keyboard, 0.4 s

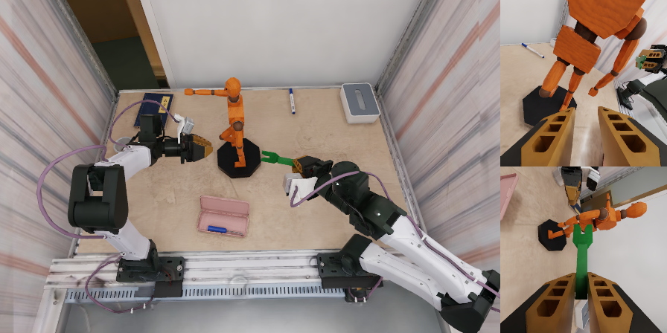R 124 673 389, -57 33 75, 8 -89 46, 14. L -133 761 505, 97 21 16, 25 -51 -82, 30. Camera 939, 0 87 50, 100 0 0

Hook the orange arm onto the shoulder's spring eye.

R> a34 r7 s40 k12 q3 j3 x14 L> a35 f12 w8 k7 q7 j7 x1
